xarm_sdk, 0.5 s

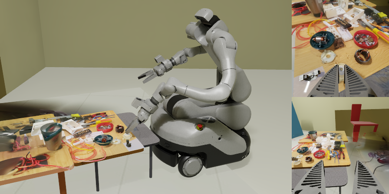R 336 -270 239, 91 0 -42, 0 -100 -1, 98. L 558 102 46, 60 -21 -77, -34 -94 0, 16. Camera 1018 1690 864, -32 -88 -34, -94 34 0
right.set_servo_cartesian([335.9, -270.0, 238.9, -178.8, -65.3, -1.1])
right.set_gripper_position(695)
left.set_servo_cartesian([558.1, 101.8, 46.5, -179.7, -39.8, -20.0])
left.set_gripper_position(115)

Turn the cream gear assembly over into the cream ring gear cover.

right.set_servo_cartesian([335.9, -270.1, 239.0, -178.9, -65.2, -1.0])
right.set_gripper_position(706)
left.set_servo_cartesian([557.2, 101.8, 45.8, -179.7, -39.8, -20.0])
left.set_gripper_position(312)
